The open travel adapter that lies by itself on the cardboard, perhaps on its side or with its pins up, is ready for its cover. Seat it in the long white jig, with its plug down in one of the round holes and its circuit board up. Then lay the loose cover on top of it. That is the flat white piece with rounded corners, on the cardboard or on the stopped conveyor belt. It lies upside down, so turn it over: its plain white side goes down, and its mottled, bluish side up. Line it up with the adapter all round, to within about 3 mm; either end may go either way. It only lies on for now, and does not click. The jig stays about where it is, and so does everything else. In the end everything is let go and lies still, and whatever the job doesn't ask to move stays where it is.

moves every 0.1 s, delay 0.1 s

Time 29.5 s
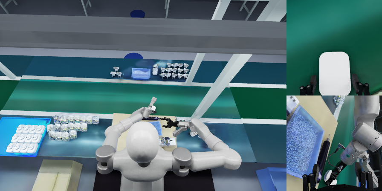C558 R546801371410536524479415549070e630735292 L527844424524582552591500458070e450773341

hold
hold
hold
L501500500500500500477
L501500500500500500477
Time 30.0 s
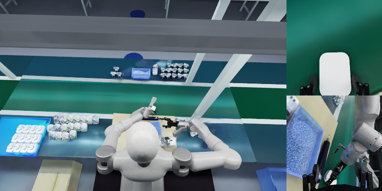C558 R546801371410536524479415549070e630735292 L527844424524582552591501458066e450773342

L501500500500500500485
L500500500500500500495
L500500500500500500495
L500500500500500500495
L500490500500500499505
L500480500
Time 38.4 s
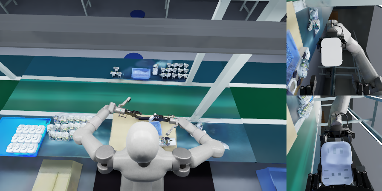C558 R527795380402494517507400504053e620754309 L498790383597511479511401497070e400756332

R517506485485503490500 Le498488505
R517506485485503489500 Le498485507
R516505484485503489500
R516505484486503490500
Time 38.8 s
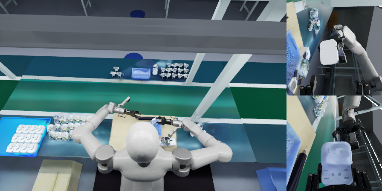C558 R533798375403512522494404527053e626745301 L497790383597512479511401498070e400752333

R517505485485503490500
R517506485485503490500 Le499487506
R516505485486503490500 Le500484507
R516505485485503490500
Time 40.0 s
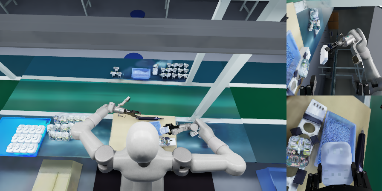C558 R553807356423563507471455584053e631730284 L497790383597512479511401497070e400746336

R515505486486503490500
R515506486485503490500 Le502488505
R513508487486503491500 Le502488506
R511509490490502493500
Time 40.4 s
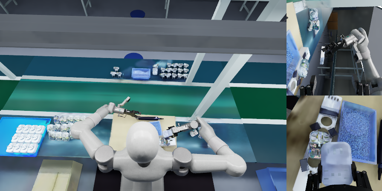C558 R560810349432574495471479593053e631729284 L497790383597511479511401498070e400744337

R509509492492501495500
R505506494494501497500
R504506495496501498500
R504507495496500498500 Le502490505
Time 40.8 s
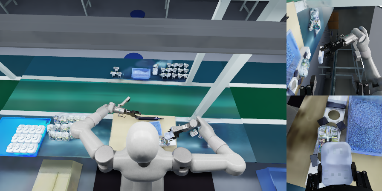C558 R563813347437577489473491596053e631730285 L497790383597512479511401498070e401743337

R504507495496500498500 Le503490505
R503506495497500498500
R503506495497500498500
R503506495496500498500
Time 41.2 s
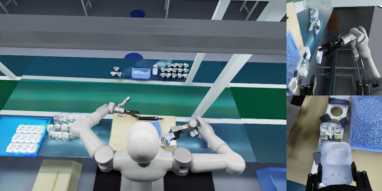C558 R564815345439578487474496596053e631730286 L497790383597512479511401497070e401741338

R503507495496500498500
R502505496
R501502497 Le502493504
R501501497 Le502493503
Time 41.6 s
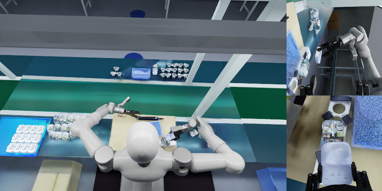C558 R565817345440579484474499597053e631731287 L497790383597511480511401498070e401741338

R500501498
R500501498
R500501498
hold
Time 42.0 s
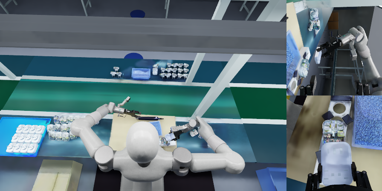C558 R565817344440579484474500597053e631731287 L497790383597512479511401497070e402740339

hold
hold
hold
hold
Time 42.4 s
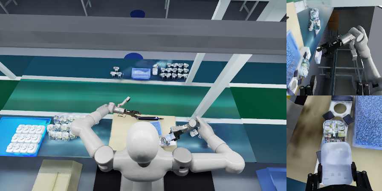C558 R565818344440579484474500596053e631731287 L497790383597512479511401498070e402740339

hold
R491501497
R481503494
R471504491
R469504490
R480502492
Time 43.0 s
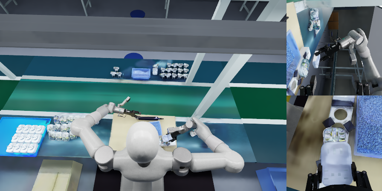C558 R558819342441579484474500597053e630732288 L497790383597512479511401498070e402739339

R483502494
R482503495
R481502494
R486502496
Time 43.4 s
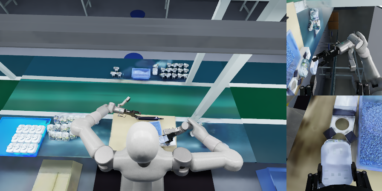C558 R550820340441579483474501597053e630733290 L497790383597512479511401498070e402739339

R492505498
R496507499
R497507499
R498507500
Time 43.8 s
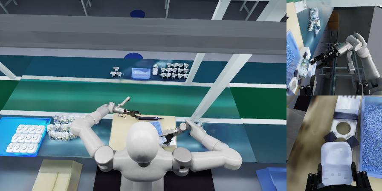C558 R547822338441579483473501596053e630734292 L497790383597512479511401498070e402739339

R498505501
R499505501
R499506501
R499506501
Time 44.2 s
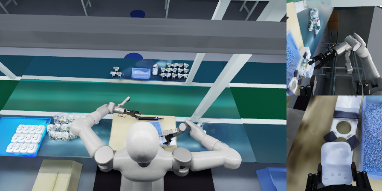C558 R547825338441579483473501596053e630735293 L497790383597512479511401498070e402739339

R499503501
hold
hold
hold
hold
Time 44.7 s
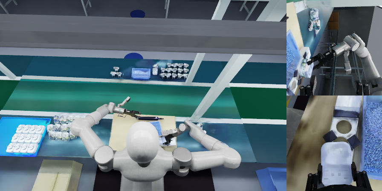C558 R547826338440579483473500596053e630735293 L497790383597512479511401498070e402739339

hold
hold
R500500500500501500519
R500500500500501500519
R500500500500500500513
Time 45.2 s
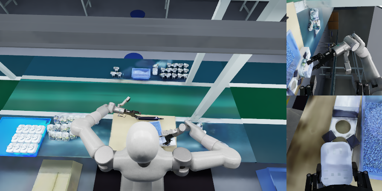C558 R547826339440579484474500597063e630735293 L497790383597512479511401498070e402739339

hold
hold
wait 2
R505493501
R510486503
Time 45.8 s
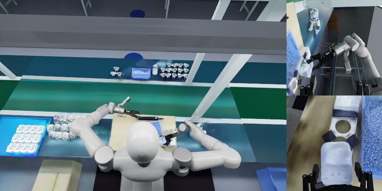C558 R547826339440578484474500597070e630735292 L497790383597512479511401498070e402739339

R515477506
R517471507
R519467508
R519465509
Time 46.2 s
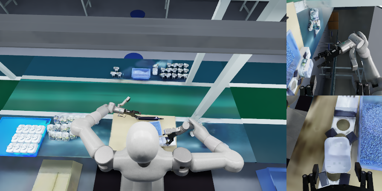C558 R553816339440578483474501596070e630732288 L497790383597512479511401498070e402739339

R516470508
R513476507
R507487504
R503495503
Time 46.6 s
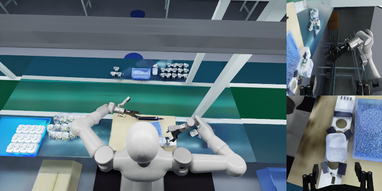C558 R558806341440578483474500597070e631729283 L497790383597512479511401498070e402739339

hold
hold
hold
hold
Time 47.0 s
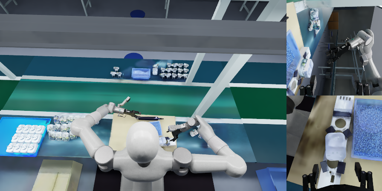C558 R559805342440578484474500597070e631728283 L497790383597512479511401498070e402739339

hold
hold
hold
hold
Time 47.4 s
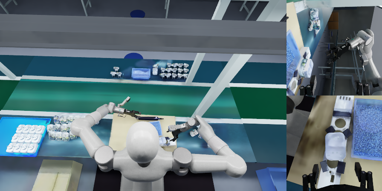C558 R559805342440579484474500597070e631728283 L497790383597512479511401498070e402739339

hold
hold
hold
hold
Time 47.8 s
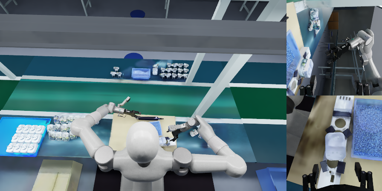C558 R559805342440579484474500597070e631728283 L497790383597512479511401498070e402739339

done
